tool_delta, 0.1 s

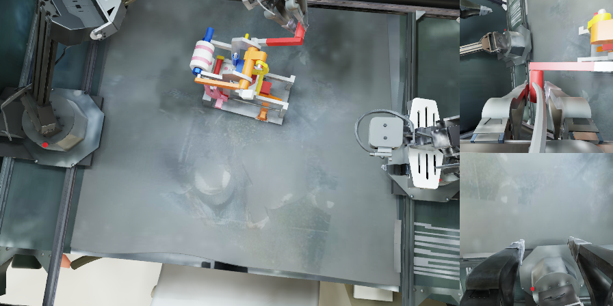R 309 679 130, -23 97 4, 8 -2 100, 50. L 148 676 395, 64 61 -46, -62 77 15, 18. Camera 919, 1 98 19, 100 -1 0

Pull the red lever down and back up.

R500500500500500500499 L506494474505498502482
